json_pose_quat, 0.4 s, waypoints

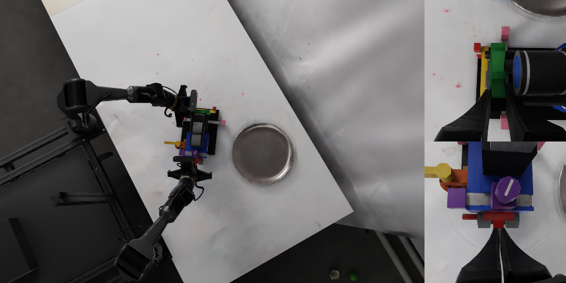R 303 -84 122, 34 39 -86, 84 -53 9, 0. L 406 114 117, 43 -28 -86, -56 -83 -1, 17. Camera 310 -223 1442, 8 14 -99, 88 -48 0
{"right": {"position": [0.303, -0.084, 0.122], "rotation": [0.089, -0.837, -0.478, -0.252], "gripper": 0.000}, "left": {"position": [0.406, 0.114, 0.117], "rotation": [0.071, 0.922, -0.284, 0.256], "gripper": 0.017}}

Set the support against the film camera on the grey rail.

{"right": {"rotation": [0.089, -0.838, -0.477, -0.251]}, "left": {"position": [0.397, 0.101, 0.117], "rotation": [0.072, 0.920, -0.287, 0.256], "gripper": 0.002}}
